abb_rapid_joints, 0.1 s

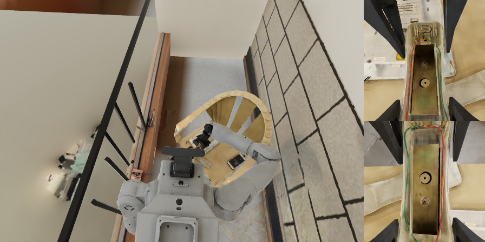R joints -65 -48 92 96 -10 -3 74, 461 -117 143, -39 28 -88, 74 66 -11, 50. L joints -19 5 -24 -118 -25 36 33, 412 -61 140, 58 -60 -55, -75 -65 -7, 46. Camera -141 -17 1523, 52 3 -86, 7 -100 0
T_ROB_R: MoveAbsJ [-64.9,-47.6,92.4,95.7,-10.3,-2.5,74.4], vmax, fine, tool0;
T_ROB_R: g_MoveTo 50.0;
T_ROB_L: MoveAbsJ [-18.9,5.3,-23.7,-118.1,-24.6,36.5,32.6], vmax, fine, tool0;
T_ROB_L: g_MoveTo 46.2;

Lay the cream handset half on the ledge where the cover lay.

T_ROB_R: g_MoveTo 37.6;
T_ROB_L: MoveAbsJ [-18.9,5.3,-23.7,-117.9,-24.7,36.4,32.7], vmax, fine, tool0;
T_ROB_L: g_MoveTo 35.1;
